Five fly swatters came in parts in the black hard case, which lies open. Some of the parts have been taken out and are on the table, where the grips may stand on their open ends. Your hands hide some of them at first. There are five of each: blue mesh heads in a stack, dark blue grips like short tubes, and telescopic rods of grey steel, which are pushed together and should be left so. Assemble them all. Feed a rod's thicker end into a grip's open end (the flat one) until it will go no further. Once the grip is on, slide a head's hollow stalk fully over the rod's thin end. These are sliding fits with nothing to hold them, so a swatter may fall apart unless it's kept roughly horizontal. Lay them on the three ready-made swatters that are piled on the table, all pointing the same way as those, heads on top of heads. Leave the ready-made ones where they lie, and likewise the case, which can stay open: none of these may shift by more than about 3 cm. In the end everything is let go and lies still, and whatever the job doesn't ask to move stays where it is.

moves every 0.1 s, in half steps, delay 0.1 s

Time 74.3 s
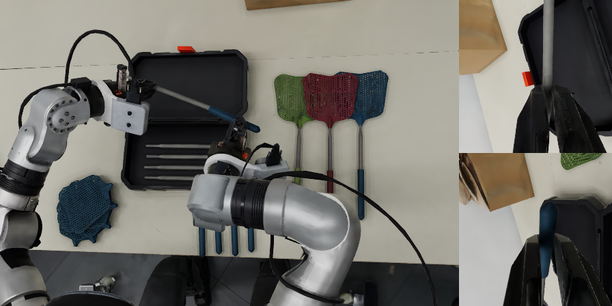C573 R470679310515551585476585453012e502635263 L436678325557572539467564430007e387654263

L480498503500498500493
L474496499500490500493
R504498500 L471494489500474500493
R506498500 L471494485500466500493
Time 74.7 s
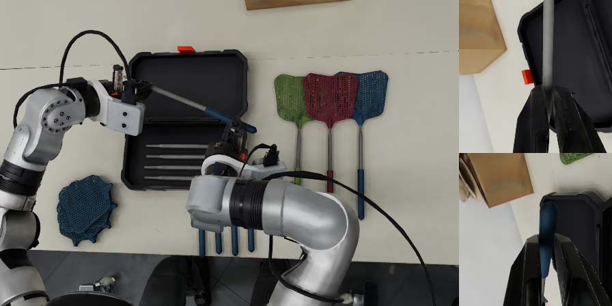C573 R469679309513551585476585453012e502635263 L434678324557572540467564431007e386654263

R506500500 L473492487500468500493
R508502500 L474492491500470500493
R508504500 L470494496500470500494
R508504500 L468494500500474502493
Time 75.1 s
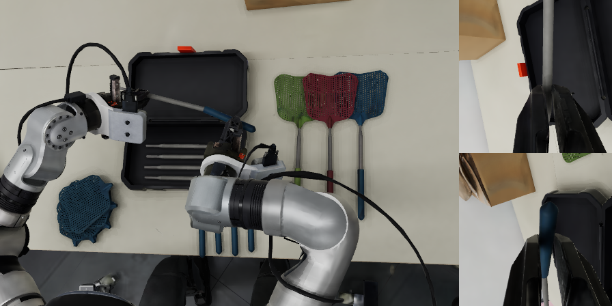C573 R468678310513550586476585454012e501635263 L433678321552572546477564427007e381654260

R506504500 L476498503500480502494
R506504500 L482502505500486500494
R504504500 L486504505502488500494
R502504498 L486504507502490502494
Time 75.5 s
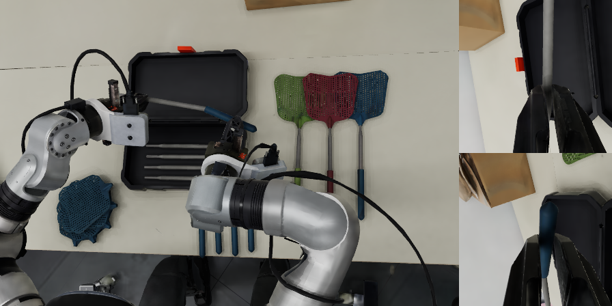C573 R469678310513550586476585454012e502635263 L433678319549572549482564425007e380654259

L484500507502492502494
L480500509500492502494
L480500509500492502494
L478500509500492502494
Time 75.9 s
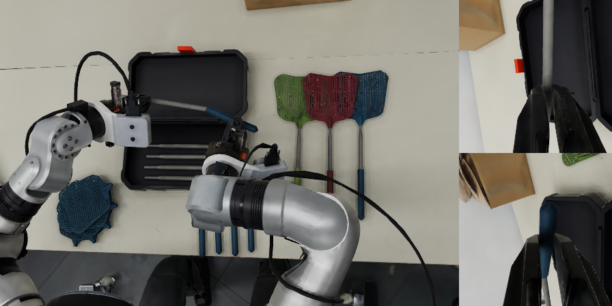C573 R469678310514550585476585454012e502635263 L434678319549572550483564425007e381655259

L478500509502492504494
L480498509500492502494
L484498507500494502494
L490498505
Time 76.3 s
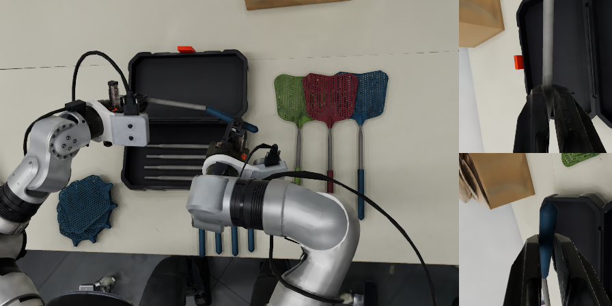C573 R469678310514550585476585454012e502635263 L432678320547572550483563424007e380655259

L494498504
hold
hold
hold
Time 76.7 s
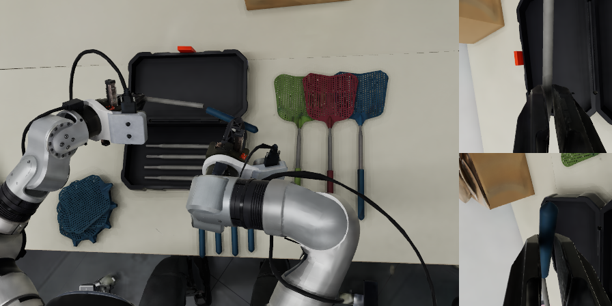C573 R469679310514550585476585454012e502635263 L431678320546573551484563424007e380655259

hold
L506500494
L509502489
L511502489
L508504494
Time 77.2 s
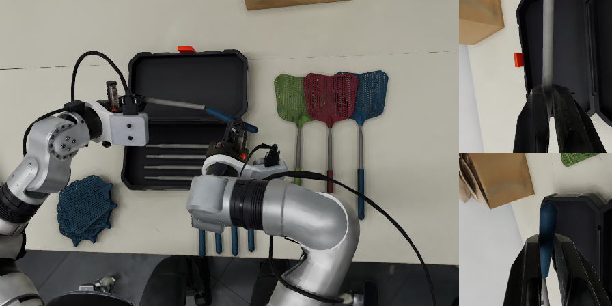C573 R469679309514550585476585454012e502635263 L432678319547572551484563424007e380655259

L506504496
L508504494
L508506494
L506506494
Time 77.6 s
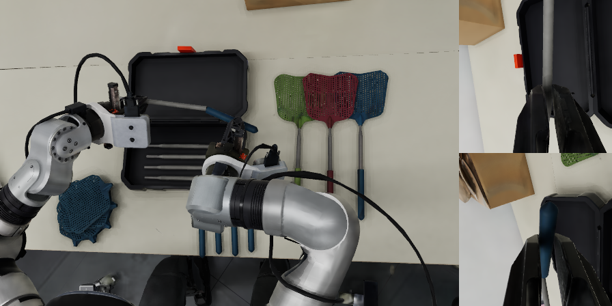C573 R469679309514550585476585454012e502635263 L433678319546572551484564424007e380655259

L508506494
L508504492
L510504491
L510504491
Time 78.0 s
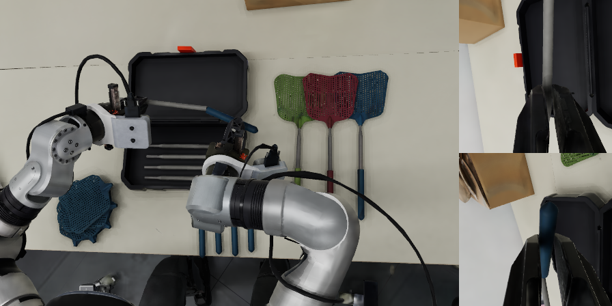C573 R469679309514550585476585454012e502635263 L433678318546572552485564424007e380655258

L512506497500508500494
L516506501500514500494
L519506509500522500494
L523504511498528500494
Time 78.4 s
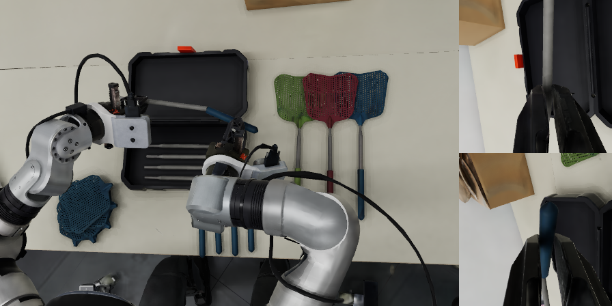C573 R469679309514550585476585454012e502635263 L433678319547572551483564425007e381655259

L519502515498526498494
L515504513498522498494
L513504511500520500494
L513502509500518500493
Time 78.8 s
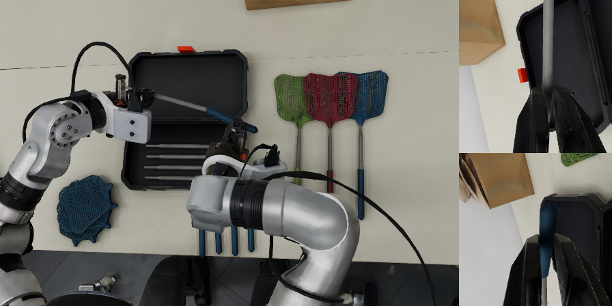C573 R469679309514550585476585454012e502635263 L436678322554572544473564428007e383655261

L515502509500518500494
L515502509498516500493
L508502506498512500494
L504502502
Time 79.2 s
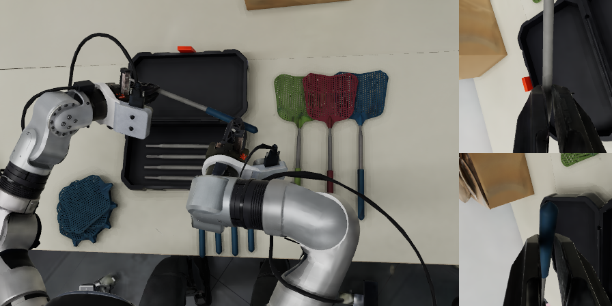C573 R469679309514550585476585454012e502635263 L437678323558572538466564431007e386654263

hold
L506502496
L506500496
L506500496
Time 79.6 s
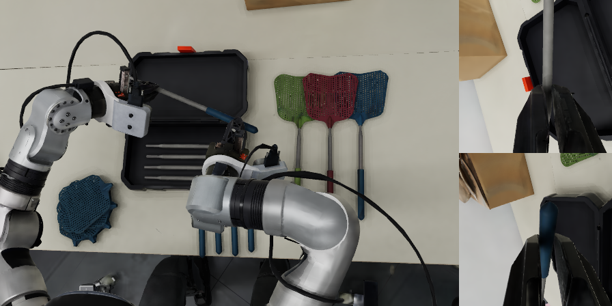C573 R469679309514550585476585453012e502635263 L437678324558572537465564431007e387654263

L506500498
L506500498
hold
hold
hold
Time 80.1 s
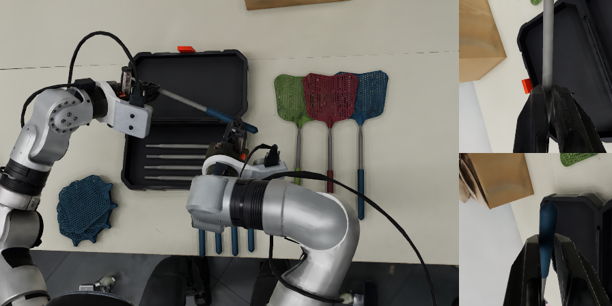C573 R469679309514550585476585453012e502635263 L438678323558572537465563431007e387654264

L518500491
L533500484
L549500475
L555502473
L557504473
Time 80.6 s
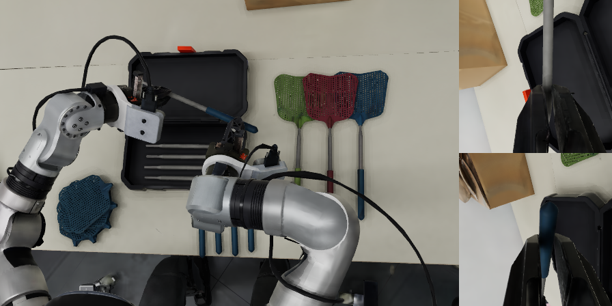C573 R469679309514550585476585454012e502635263 L444678320559572536464563431007e388654264

L555504473
L543500480
L531500486
L524500491
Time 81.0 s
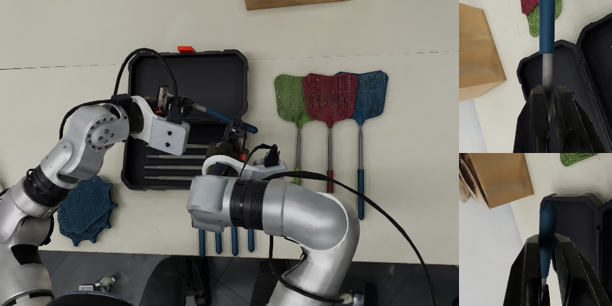C573 R469679309514551585476585453012e502635263 L454678315559572535465563431007e391655265

L520500493
L512500497
L510498497
L508498498
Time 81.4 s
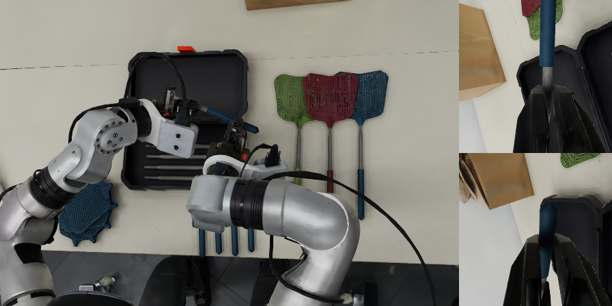C573 R470679309514551585477585453012e502635263 L456679314558573536466563430007e392655266

L508500498
L508500498504502500514
L508500498504502500513
L506500498502502500510
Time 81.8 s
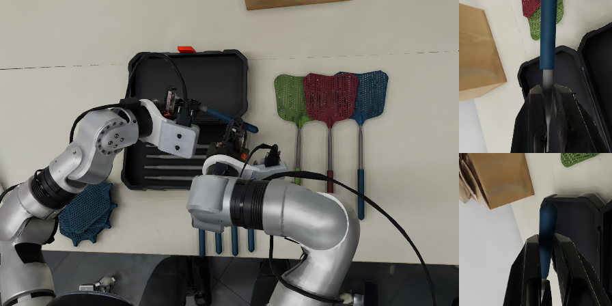C573 R469679309514550585476585454012e502635263 L457678314559572536465563431013e392655266

L494502506
L492502504
L494502502
hold
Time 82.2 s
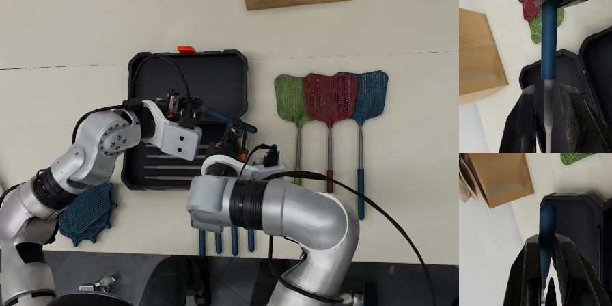C573 R469679309513550585476585454012e502635263 L457678314559572537465564432018e393655266

L492492496
L485482491
L467468486500500500505
L455458482500500498505
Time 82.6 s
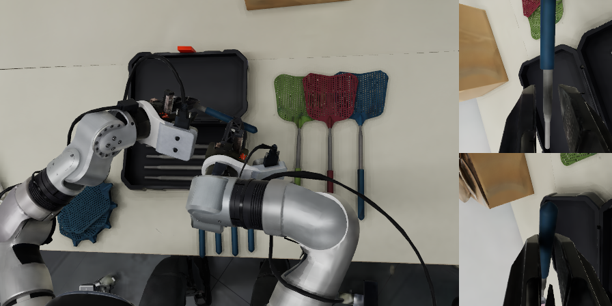C573 R469679309514550585476585453012e502635263 L454677314558572538465564432019e391655265

L459472482494496500500
L471492482490490505500
R500502504502500506490 L465510480483480511500
R496504506507500512490 L451516479481472515500
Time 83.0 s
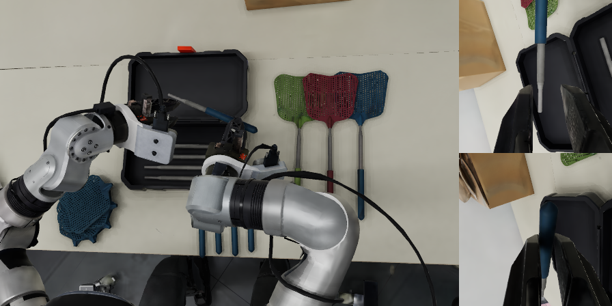C573 R469679310513550585476585454012e502635263 L447673311554575538467561428023e386652263

R493508510511502523490 L445520475477468517500
R487508513516502529490 L444522473477466517500
R485506517518502533490 L443522475477464519500
R481504519520502535490 L441524473477464519500
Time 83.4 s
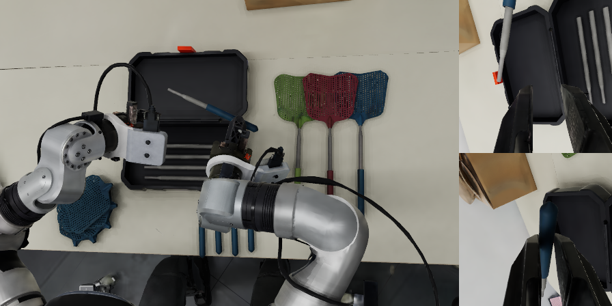C573 R469680311509546588465584459012e505639262 L438676307539584537476548416023e384650262

R483502517516502531490 L439526475477464519500
R485500513513500525490 L439526475477464519500
R490498509509500516490 L441528477477464519500
R494498502504500508490 L441528475477464519500
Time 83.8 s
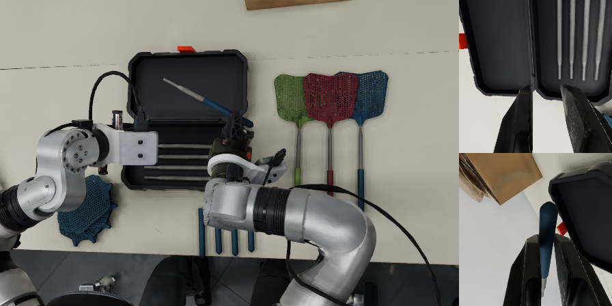C573 R467681314504540592451581467012e507643261 L429680303522592531489534407023e383646262

R496498500 L441532475477462521500
L443534475479462521500e504472500
L447538475479464521500e508474502
L446544469475464519500
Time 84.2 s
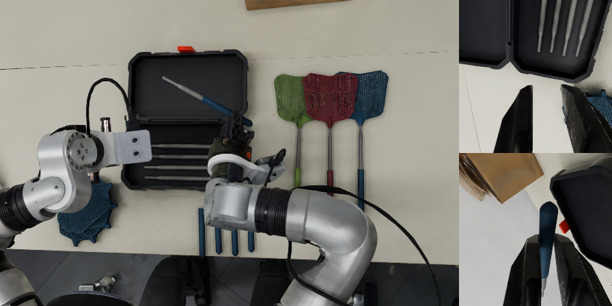C573 R467681314503539592450580468012e508644261 L420685299506597523505522403023e384643262

L446546469473462519500
L448542471475462519500
L448540473477462521500
L448540473477462521500
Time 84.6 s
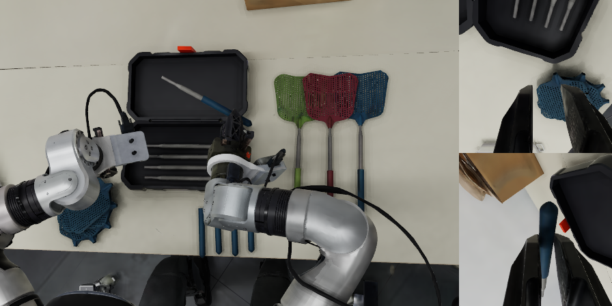C573 R467681314503539592449580468012e508644261 L411692295492599508523510403023e386642263

L465528482485474515500
L467524484487478513500e510492505
L469524484487478511500e510492505
L469524480485478511500
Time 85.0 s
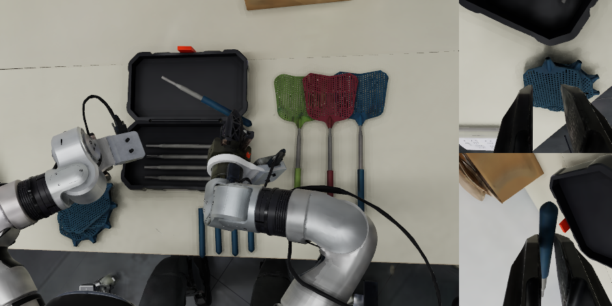C573 R467681314503539592449580468012e508644261 L405697292482598497537504407023e388642264

L477518485488484509500
L484516493492488508500
L490518497494490506500
L492520496496490504500
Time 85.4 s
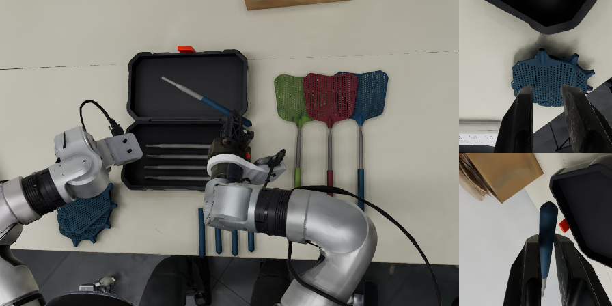C573 R467681314503539592449580468012e508644261 L403700290479597490544500410023e389642265

L490520497496492504500
L492518498496492504500
L494518500496494504500
L494514500498494504500
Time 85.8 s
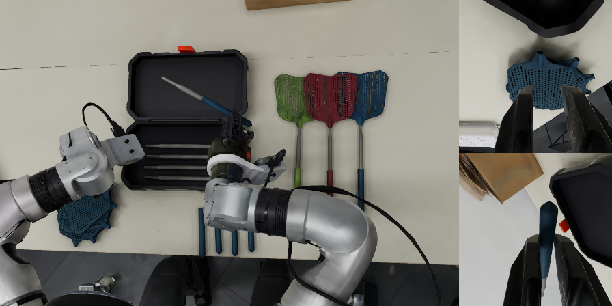C573 R467681314503539592449580468012e508644261 L402704289478597486548498412023e390644265

L492508500
L492504500e504492502
L494502500e504492502
L496502496
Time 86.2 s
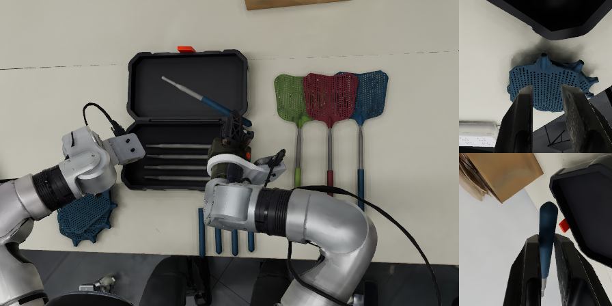C573 R467681314503539592449580468012e508644261 L402705290477596486549499413023e391645266

L494502498
L496502500
hold
hold
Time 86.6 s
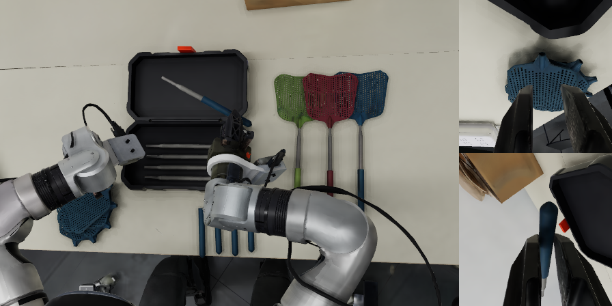C573 R467681314503539592449580468012e508644261 L401705289477596486550499413023e391645266

hold
hold
hold
hold
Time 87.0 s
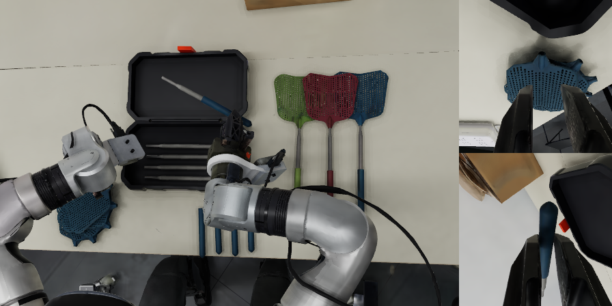C573 R467681314503539592449580468012e508644261 L401705289477596485550499413023e391645266

L496514500
L492530500
L492538502498500500495
L494536506500502500495
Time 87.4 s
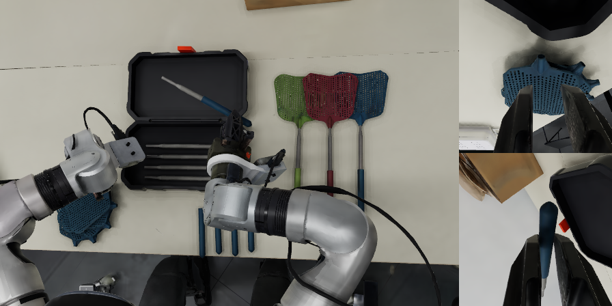C573 R467681314503539592449580468012e508644261 L400709288477596484550498414022e391647266

L496528506
L496522504
L500516506
L500514506
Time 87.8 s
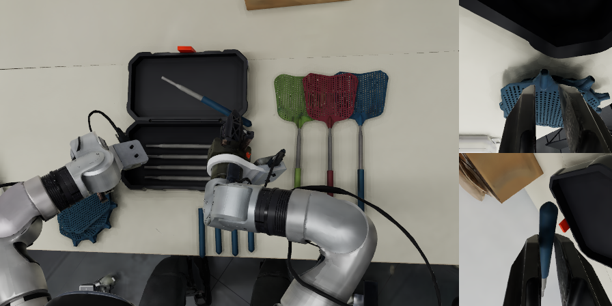C573 R467681314503539592449580468012e508644261 L400714289476596483550497413019e391651266

L500508504
L500504504
L500500502502500500481
L498500502502500500481
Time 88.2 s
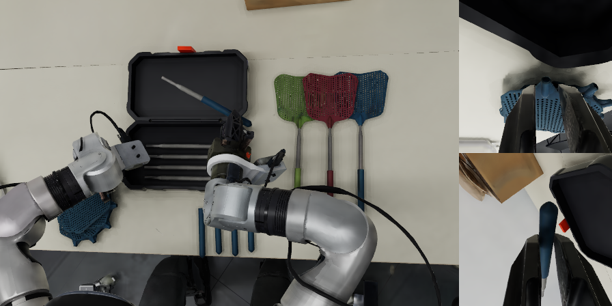C573 R467681314503539592449580468012e508644261 L400715289477596484550497413013e392652266

L498500502502500500492
L498500500502500502492
L498500500502500502492
L500476498
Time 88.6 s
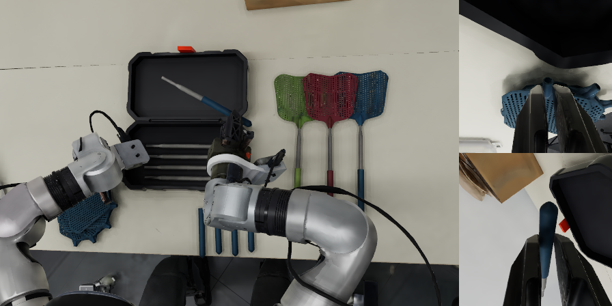C573 R467681314503539592449580468012e508644261 L399715289476596485550499413008e391651266

L500452496e496452500
L502418500504504504492e500426498
L508402496504510506492
L512416507511520513492
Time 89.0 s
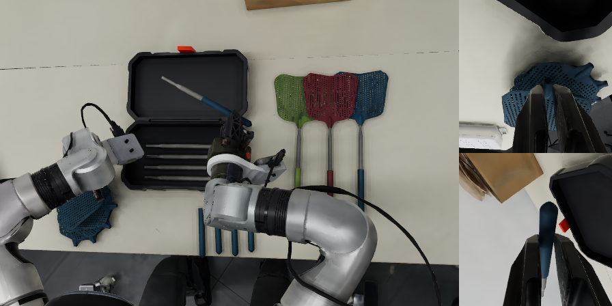C573 R467681314503539592449580468012e508644261 L400705291475596490548503412008e391644266

L515434517515526517492
L517446527519530519492
L516442535525532521492
L516442537527532521492
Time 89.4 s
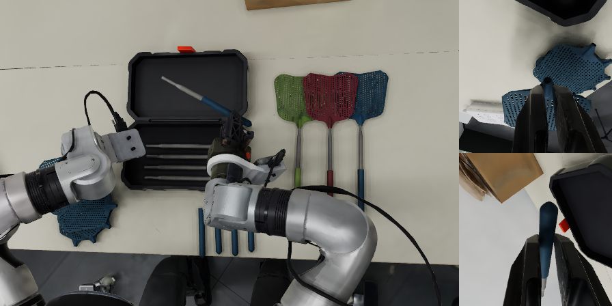C573 R467681314503539592449580468012e508644261 L404692294466594504532516407008e395633265

L518442539527532521492
L518442539527532521492
L518442541527532521492
L520442541527532521492
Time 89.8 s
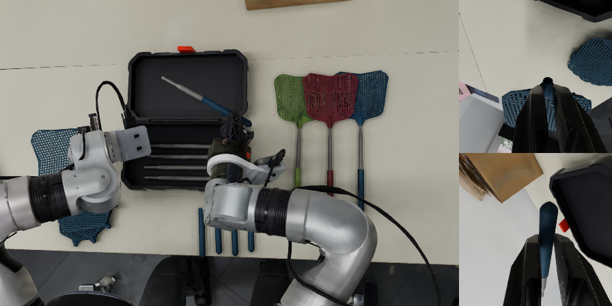C573 R467681314503539592449580468012e508644261 L407682301459587527511534406008e398627264

L520442541527532521492e523462485
L522448543527532521492e521468487
L522458539523532519492
L522470541523532519492
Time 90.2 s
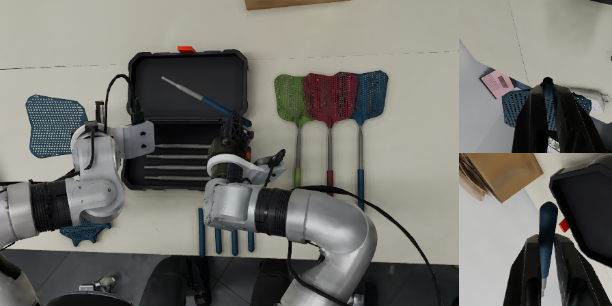C573 R467681314503539592449580468012e508644261 L411672308457576549488549413008e402621262

L526470545527532521492
L530476546529532520492
L530480546529534520492
L528484547529532518492
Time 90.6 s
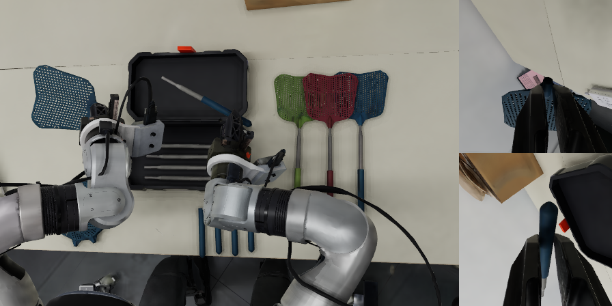C573 R467681314503539592449580468012e508644261 L416668315461563567466558426008e404621262

L528484547529534518492
L530484546529534520492
L530484546529534520492
L532484546529532520492
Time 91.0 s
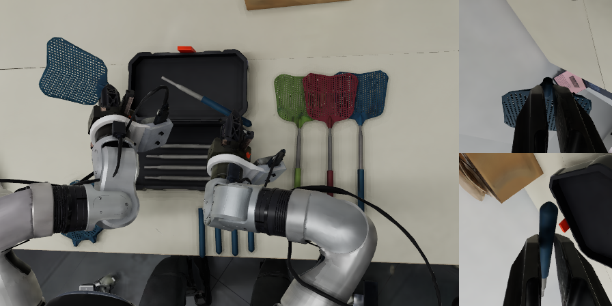C573 R467681314503539592449580468012e508644261 L421666322470547583446564445008e405623264

L531482548529532518492e512512507
L532480546529532520492
L530486542527532521492
L533498522521520513492
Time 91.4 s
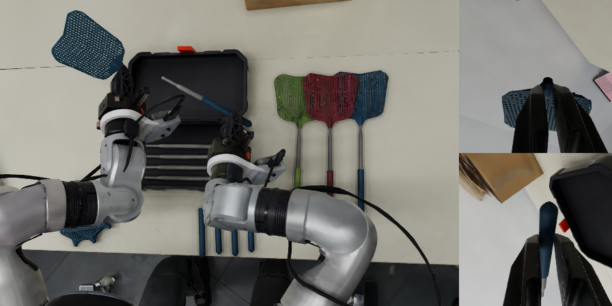C573 R467681314503539592449580468012e508644261 L427664329484530594430564468008e407626265

L532506506512512507492
L530506494508504504493
L520500495506500500492
L516500497
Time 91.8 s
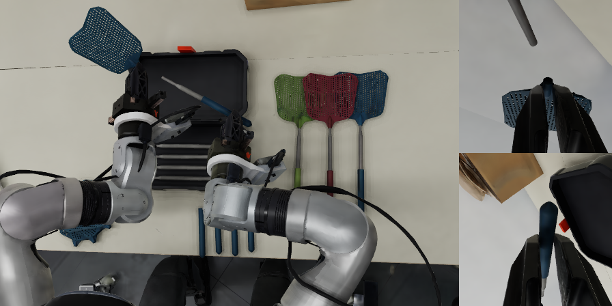C573 R467681314503539592449580468012e508644261 L433667330491524597425562477008e410629267

L510500497
L508502498
L508504496
L506504498
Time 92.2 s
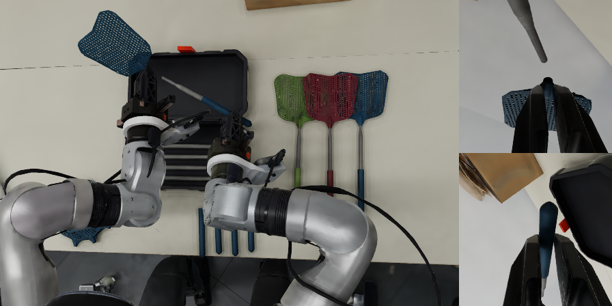C573 R467681314503539592449580468012e508644261 L436668329492524597425563478008e413631268

L506504498
hold
hold
L494496502
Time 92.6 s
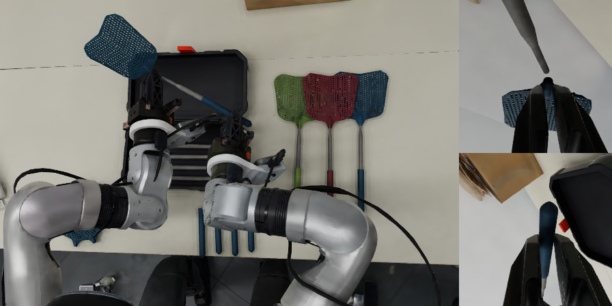C573 R467681314503539592449580468012e508644261 L438669328492523597425563478008e415632268

L494496502
L496498500
hold
hold
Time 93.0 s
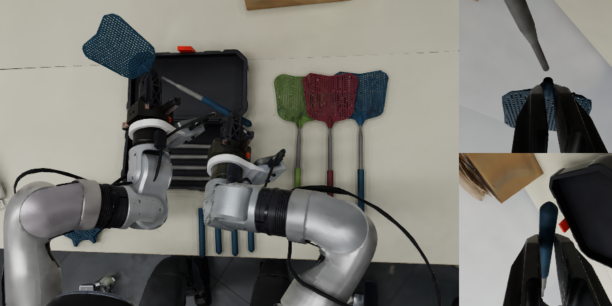C573 R467681314503539592449580468012e508644261 L437669328491523597425563478008e415632268

hold
hold
L504504500
L510508499
L510508499
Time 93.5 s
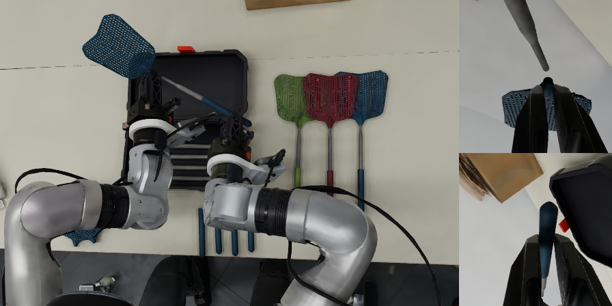C573 R467681314503539592449580468012e508644261 L438669328491523597425563478008e415633268

L508502500
L506500498
L508502496
L508502496
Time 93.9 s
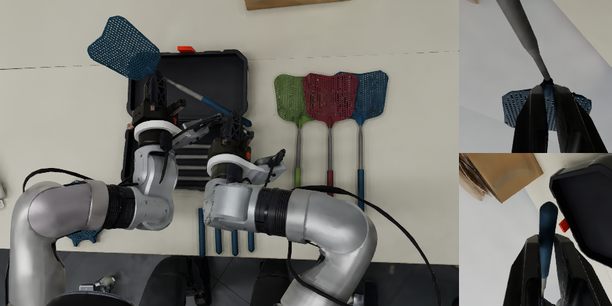C573 R467681314503539592449580468012e508644261 L439670328490523597425562478008e417634268

L506504498
L504504498
L500504500
L500504500
